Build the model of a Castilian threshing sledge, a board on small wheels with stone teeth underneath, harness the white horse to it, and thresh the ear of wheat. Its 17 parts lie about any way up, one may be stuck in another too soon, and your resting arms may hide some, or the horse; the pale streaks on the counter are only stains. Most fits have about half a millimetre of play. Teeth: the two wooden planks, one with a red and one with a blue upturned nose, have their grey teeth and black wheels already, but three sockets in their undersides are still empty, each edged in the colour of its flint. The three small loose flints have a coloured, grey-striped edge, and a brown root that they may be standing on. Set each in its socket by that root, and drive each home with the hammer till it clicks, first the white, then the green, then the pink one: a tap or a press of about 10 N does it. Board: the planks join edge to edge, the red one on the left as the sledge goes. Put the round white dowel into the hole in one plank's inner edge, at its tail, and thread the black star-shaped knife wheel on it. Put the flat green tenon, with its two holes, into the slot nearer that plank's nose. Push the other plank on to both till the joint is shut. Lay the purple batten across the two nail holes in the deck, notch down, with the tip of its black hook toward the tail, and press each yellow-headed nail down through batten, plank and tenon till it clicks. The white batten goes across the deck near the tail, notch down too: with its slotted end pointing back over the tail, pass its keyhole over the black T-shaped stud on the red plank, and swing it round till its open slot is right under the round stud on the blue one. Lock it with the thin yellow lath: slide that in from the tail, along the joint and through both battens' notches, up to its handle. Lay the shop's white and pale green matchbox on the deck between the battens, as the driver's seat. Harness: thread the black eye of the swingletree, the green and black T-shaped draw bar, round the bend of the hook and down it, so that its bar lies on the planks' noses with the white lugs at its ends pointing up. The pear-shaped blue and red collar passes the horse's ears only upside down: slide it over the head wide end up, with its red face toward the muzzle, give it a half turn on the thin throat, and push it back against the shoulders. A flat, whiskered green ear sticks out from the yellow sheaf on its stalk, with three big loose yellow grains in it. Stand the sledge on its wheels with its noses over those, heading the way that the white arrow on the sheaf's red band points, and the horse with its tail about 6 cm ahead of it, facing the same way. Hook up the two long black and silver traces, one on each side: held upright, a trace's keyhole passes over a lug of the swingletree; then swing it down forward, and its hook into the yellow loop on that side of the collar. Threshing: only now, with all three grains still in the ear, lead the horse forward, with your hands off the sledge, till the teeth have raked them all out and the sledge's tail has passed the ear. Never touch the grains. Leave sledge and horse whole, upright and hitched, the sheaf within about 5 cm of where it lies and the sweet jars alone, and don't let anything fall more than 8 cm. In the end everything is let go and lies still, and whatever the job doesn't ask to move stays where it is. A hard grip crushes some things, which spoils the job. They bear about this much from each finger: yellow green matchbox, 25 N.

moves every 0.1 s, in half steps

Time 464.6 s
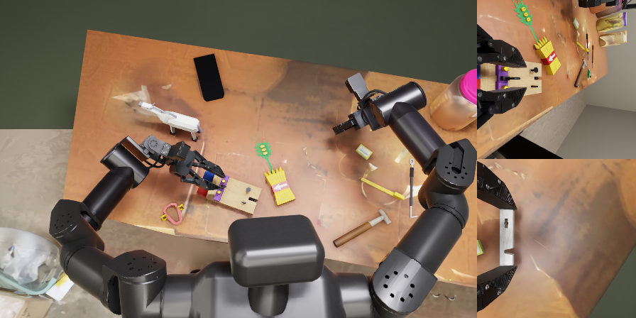C571 R596813389488597522588500547091e616711306 L490803334581550471466501406034e407739281

L499504496
L499504496
L499504496
L499504496
L499504496
L499504496
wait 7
L507516497500500500540
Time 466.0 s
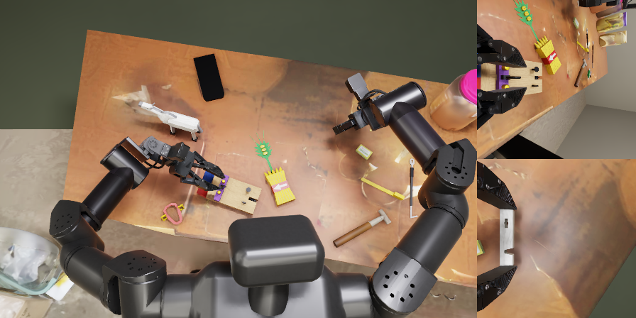C571 R596813389488597522588500547091e616711306 L490804334582550471466500406038e408740281

L513532496500500500540
L511524496500500500540
L506508499500500500540
L506516499500500500530
L512532498500500500519
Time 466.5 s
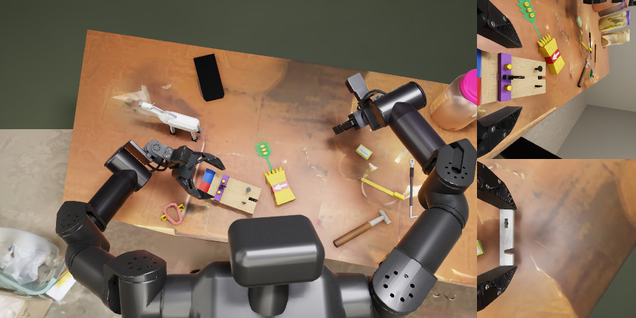C571 R596813389488597522588500547091e616711306 L491808333581550471466500406094e410742281

L517540495500500500508
L519540493
L513524496
L511520496
L510522500
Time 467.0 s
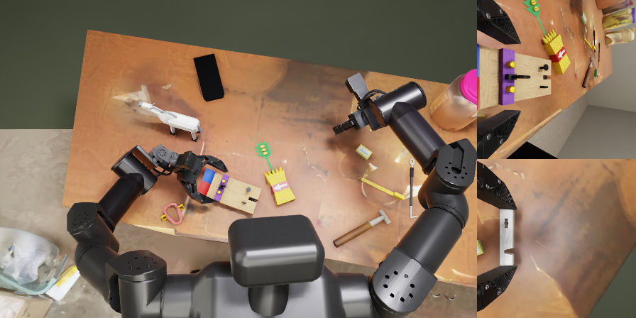C571 R596813389488597522588500547091e616711306 L494817332581550471466501406103e415746282

L511524496
L509516497
L508512499
L508512499
L509510497
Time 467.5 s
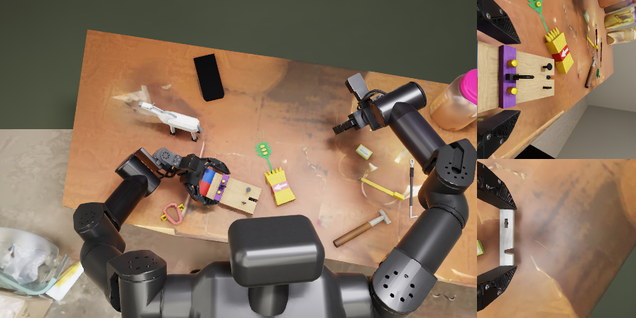C571 R596813389488597522588500547091e616711306 L496821332581550471466500406103e418748283

L509512497
L509512497
L509512497
L504506499500500500460
L502502500500500500460
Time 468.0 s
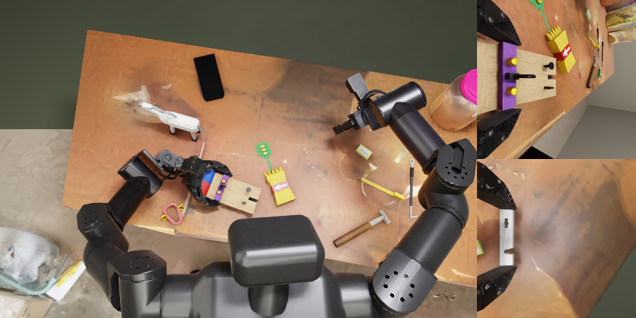C571 R596813389488597522588500547091e616711306 L497823331581550471466500406099e420749283

L502500502500500500460
L502500500500500500460
L500500500500500500460
L500500500500500502460
hold
